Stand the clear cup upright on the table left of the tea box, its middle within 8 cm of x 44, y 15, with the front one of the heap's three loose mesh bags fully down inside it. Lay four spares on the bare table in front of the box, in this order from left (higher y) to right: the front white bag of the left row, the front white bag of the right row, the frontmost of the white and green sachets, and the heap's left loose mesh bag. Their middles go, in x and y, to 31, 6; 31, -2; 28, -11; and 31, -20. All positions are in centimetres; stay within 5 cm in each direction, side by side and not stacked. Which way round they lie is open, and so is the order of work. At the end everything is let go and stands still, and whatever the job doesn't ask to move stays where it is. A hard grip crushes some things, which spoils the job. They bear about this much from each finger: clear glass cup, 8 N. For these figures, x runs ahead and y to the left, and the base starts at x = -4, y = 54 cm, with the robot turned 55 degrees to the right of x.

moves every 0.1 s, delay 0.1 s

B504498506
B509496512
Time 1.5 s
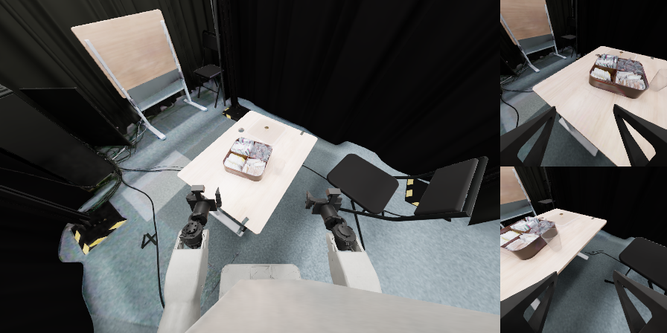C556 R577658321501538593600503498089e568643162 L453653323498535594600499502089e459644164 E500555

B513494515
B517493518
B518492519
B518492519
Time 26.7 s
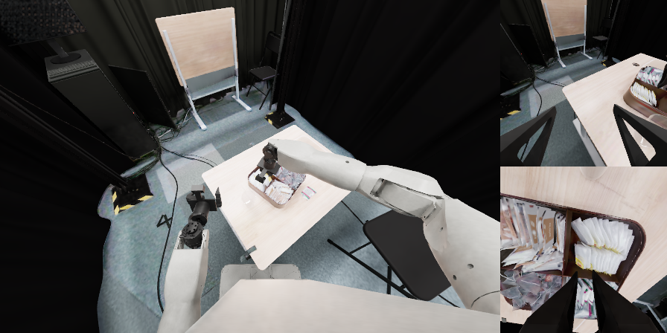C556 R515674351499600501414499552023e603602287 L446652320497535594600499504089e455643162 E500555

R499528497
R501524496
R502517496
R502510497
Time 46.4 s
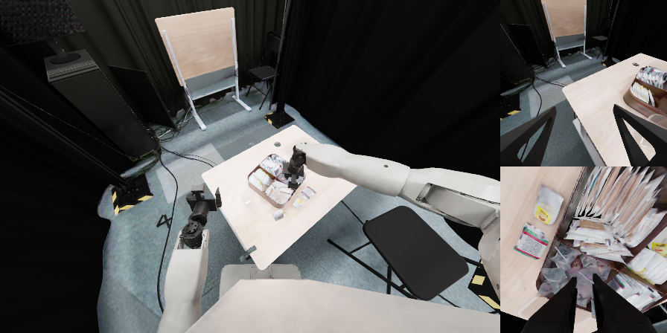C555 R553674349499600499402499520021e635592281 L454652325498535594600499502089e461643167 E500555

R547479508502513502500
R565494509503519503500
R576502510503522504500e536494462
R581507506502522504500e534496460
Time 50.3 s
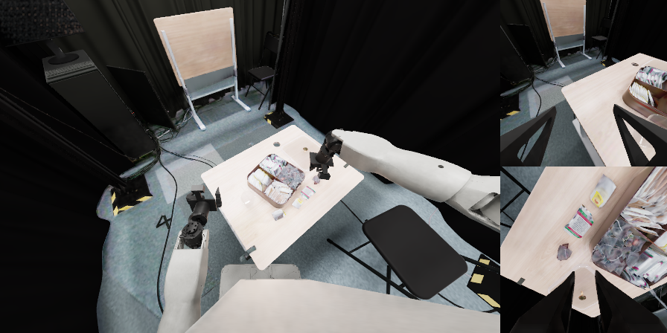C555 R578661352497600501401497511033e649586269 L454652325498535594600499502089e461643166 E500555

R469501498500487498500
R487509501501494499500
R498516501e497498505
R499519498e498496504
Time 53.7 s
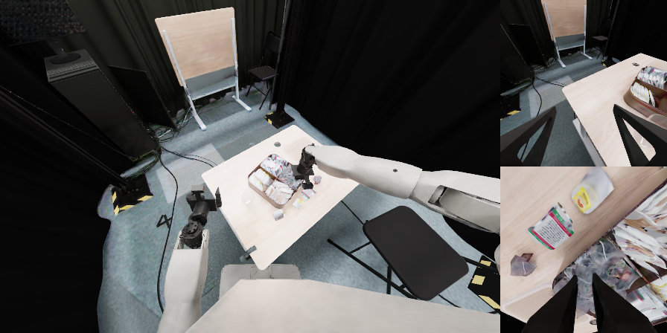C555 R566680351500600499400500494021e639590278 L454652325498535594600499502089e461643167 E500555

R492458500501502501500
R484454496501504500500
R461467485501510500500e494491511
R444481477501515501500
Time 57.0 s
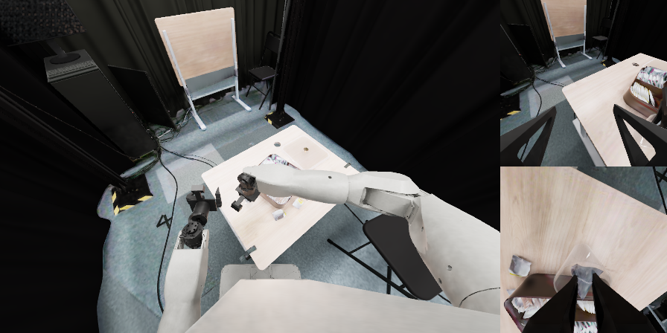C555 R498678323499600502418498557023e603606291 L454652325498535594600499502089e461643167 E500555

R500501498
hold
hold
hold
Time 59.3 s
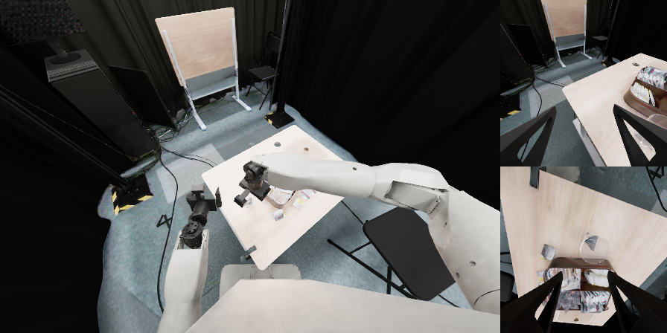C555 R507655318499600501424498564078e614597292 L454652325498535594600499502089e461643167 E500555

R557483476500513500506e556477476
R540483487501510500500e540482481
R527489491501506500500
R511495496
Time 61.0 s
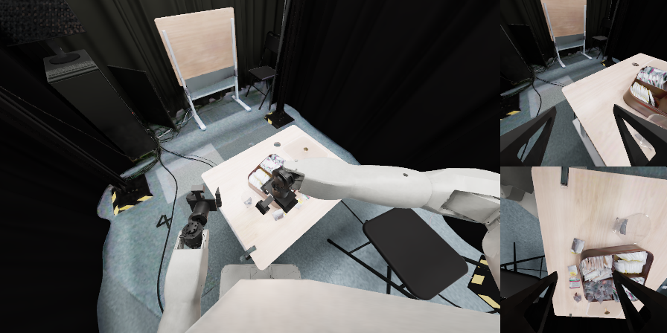C555 R528650308500600500435500576089e634590283 L454652325498535594600499502089e461643167 E500555

done
